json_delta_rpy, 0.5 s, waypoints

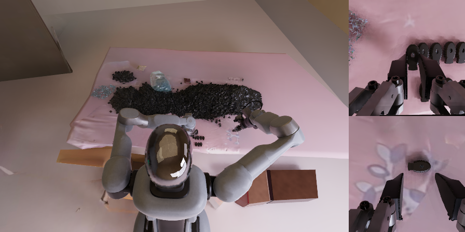R 539 -449 36, 25 16 -95, 53 -85 -1, 39. L 473 -129 26, 22 -21 -95, -2 -98 21, 15. Camera -196 -27 1273, 56 3 -83, 5 -100 0

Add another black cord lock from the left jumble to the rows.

{"right": {"position": {"x": 8.4, "y": 4.3, "z": -22.8}, "rotation": {"roll": -0.5, "pitch": -0.1, "yaw": -0.5}, "grip": 0.40}, "left": {"position": {"x": -0.3, "y": -0.1, "z": -10.8}, "rotation": {"roll": 0.0, "pitch": 0.0, "yaw": 0.4}, "grip": 0.08}}
